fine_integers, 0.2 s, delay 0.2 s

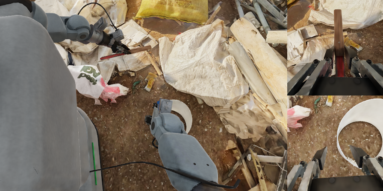R 316 151 138, 2 45 -89, 94 -31 -14, 55. L 267 532 186, 69 4 -72, 6 -100 0, 23. Camera 196 -173 1008, 10 46 -88, 98 -21 0
31604,15117,13816,-22486,-15737,-3942,5512,26658,53234,18635,-28889,-845,-11635,2344

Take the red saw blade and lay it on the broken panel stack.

31604,15117,13816,-22492,-15723,-3956,5530,26999,58419,17796,-27858,-4056,-11237,0
